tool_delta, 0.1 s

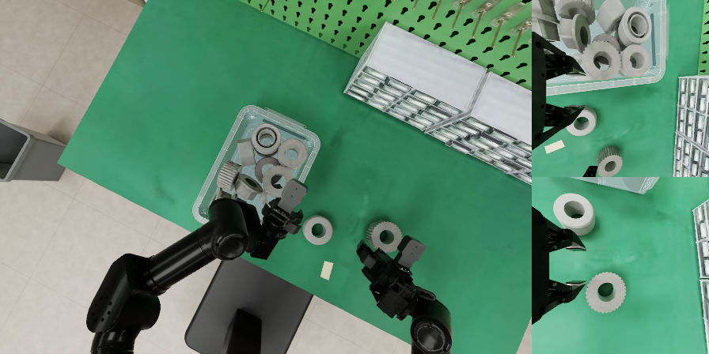R 332 856 -167, 7 94 35, 89 10 -44, 57. L 71 787 -36, 33 90 27, 83 -15 -54, 55. Camera 967, 0 100 7, 100 0 0

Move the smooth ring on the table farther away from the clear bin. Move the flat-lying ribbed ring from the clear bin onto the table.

R490470497503499495501 L506467499501502496503
